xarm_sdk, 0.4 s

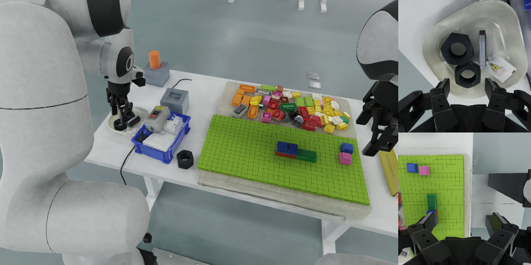R 332 -247 267, 1 1 -100, -100 -1 -1, 85. L 480 480 10, -23 13 -96, -50 -87 0, 53. Camera -115 2 679, 65 18 -74, 26 -96 0
right.set_servo_cartesian([332.4, -247.0, 267.2, -179.2, 0.5, -89.4])
right.set_gripper_position(849)
left.set_servo_cartesian([479.7, 479.6, 9.9, -179.8, 15.4, -29.7])
left.set_gripper_position(533)

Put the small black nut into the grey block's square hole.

left.set_servo_cartesian([480.0, 478.2, -5.1, -179.9, 15.3, -29.7])
left.set_gripper_position(530)
